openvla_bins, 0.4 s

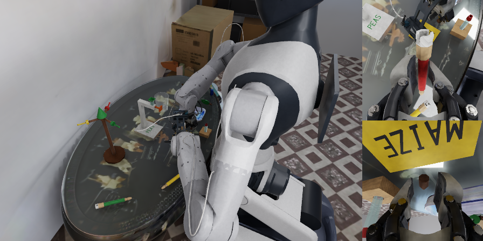R 62 39 1325, 15 62 77, -67 -51 54, 31. L 9 61 1075, -3 -14 99, 100 -3 3, 16. Camera 958, 0 -72 -69

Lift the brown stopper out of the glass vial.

130 90 92 120 113 154 81 128 128 128 128 128 128 0
